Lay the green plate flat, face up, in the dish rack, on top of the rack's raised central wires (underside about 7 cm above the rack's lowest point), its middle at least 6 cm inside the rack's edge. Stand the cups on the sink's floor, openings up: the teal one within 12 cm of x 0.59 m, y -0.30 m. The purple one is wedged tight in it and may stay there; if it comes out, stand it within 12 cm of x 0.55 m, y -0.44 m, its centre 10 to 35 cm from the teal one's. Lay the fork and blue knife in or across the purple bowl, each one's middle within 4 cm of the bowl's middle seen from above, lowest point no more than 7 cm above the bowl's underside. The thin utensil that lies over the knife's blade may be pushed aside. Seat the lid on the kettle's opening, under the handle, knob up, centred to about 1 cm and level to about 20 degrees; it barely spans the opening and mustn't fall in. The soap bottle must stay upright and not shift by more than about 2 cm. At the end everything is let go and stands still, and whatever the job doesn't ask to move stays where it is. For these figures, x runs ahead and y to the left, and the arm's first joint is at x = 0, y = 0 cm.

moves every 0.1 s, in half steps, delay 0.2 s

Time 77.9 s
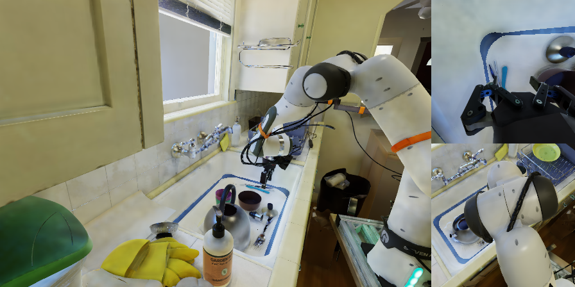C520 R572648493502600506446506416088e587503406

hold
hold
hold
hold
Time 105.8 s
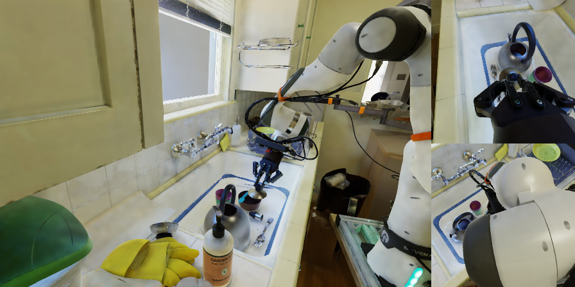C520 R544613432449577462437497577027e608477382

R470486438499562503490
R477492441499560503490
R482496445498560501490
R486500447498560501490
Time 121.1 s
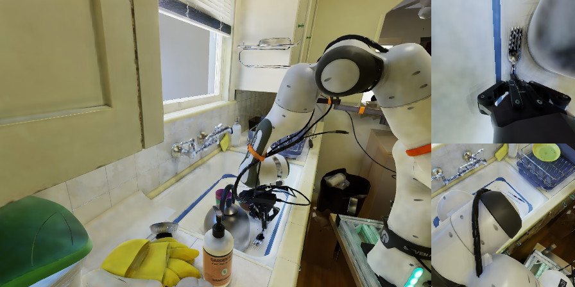C520 R556654427511598482414519548009e578494378

R491380533
R495412518497504495491
R497444507498504494491
R502476499498504494491
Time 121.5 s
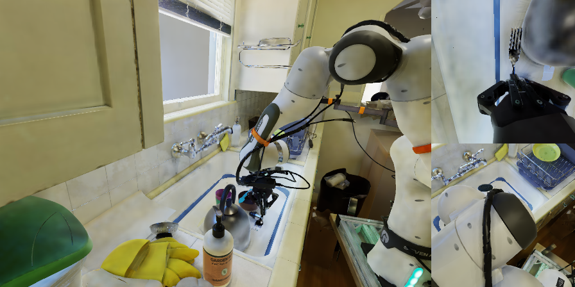C520 R554640432510598481414518547009e583488376

R507494496499502491491
R508500497501502490491
R507498500501502490491
R504498502500504493491
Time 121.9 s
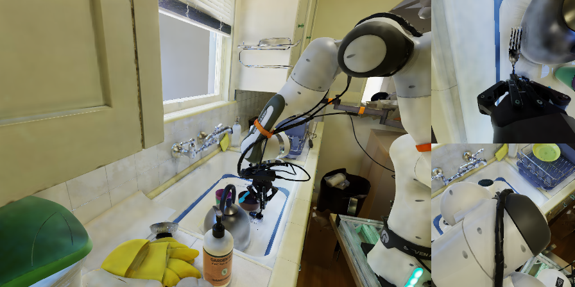C520 R554638432510598480414518547009e586486375

R501498504
R500500507
R498500508
R497502507
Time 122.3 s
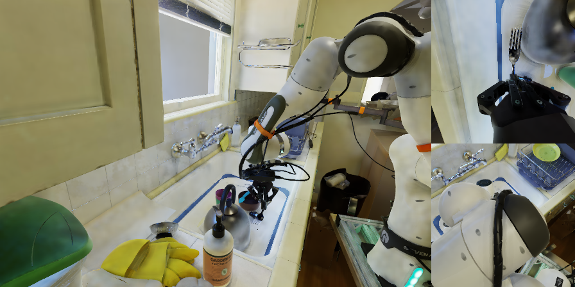C520 R555637431513597480415521548009e586486375

R498504504
R499504503
R499504503
hold
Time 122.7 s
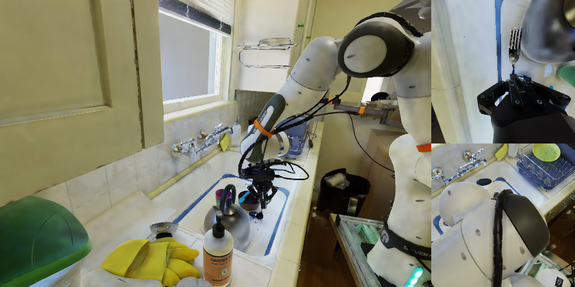C520 R554637432513597480415521549009e585486375

hold
hold
hold
hold
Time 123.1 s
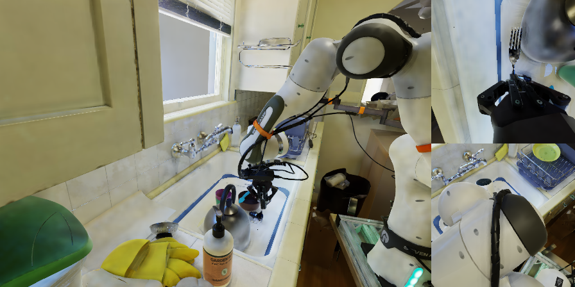C520 R554638432513597480415521549009e585487376

R502496528502494506491
R505492557504488509491
R509492574505486511491
R507494594506488513491
R504498603507492514491
R500502597506494513491
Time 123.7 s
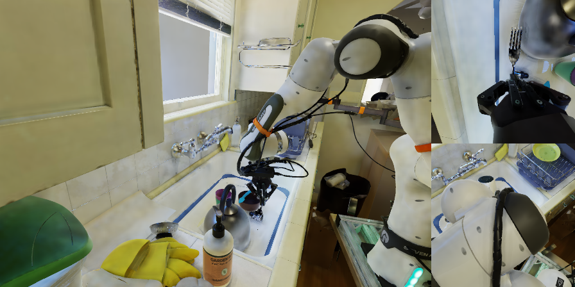C520 R555636440511598482413518546009e585487378

R490510596506502513491
R482516592505508511491
R476518586505512511491
R478518561503508508491
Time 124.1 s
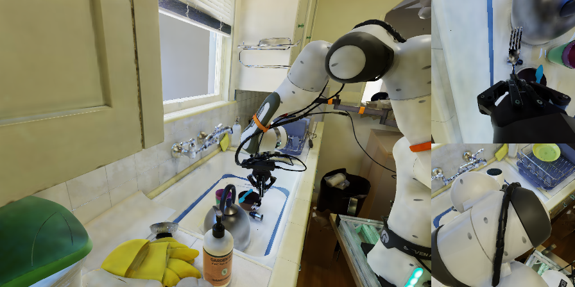C520 R555635454506599485413512548009e584490382

R479524548500506507491
R481526539500506507491
R481528537500506507491
R485526534500506507491
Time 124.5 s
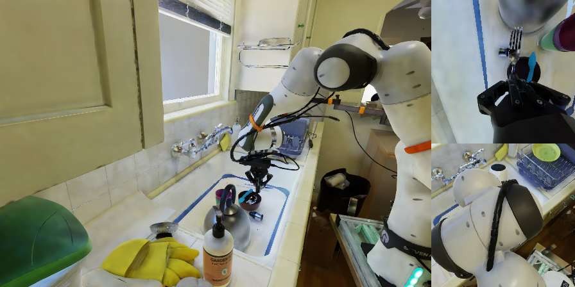C520 R553637462504599487416510553009e581494386

R486522526500504507491
R488522518500502507491
R489522509499500506491
R490522507499498506491
